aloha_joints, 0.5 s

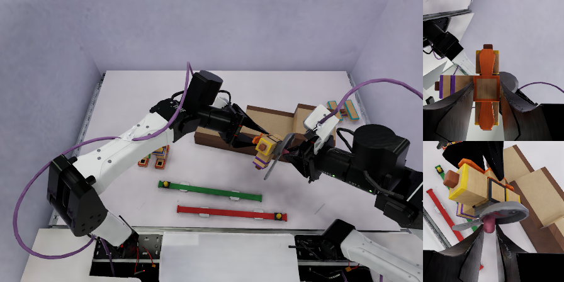R joints 42 41 63 -45 -6 -5, 168 -138 305, 62 67 -39, 75 -66 5, 14. L joints -43 91 81 -28 40 -95, 224 -77 289, 2 -89 -46, 54 -38 75, 31. Camera -110 32 836, 51 2 -86, 1 -100 -2
[-0.744, 1.587, 1.413, -0.480, 0.706, -1.662, 0.38, 0.728, 0.724, 1.093, -0.779, -0.104, -0.086, 0.17]

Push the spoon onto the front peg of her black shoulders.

[-0.744, 1.587, 1.413, -0.479, 0.706, -1.658, 0.00, 0.735, 0.724, 1.093, -0.779, -0.095, -0.084, 0.36]
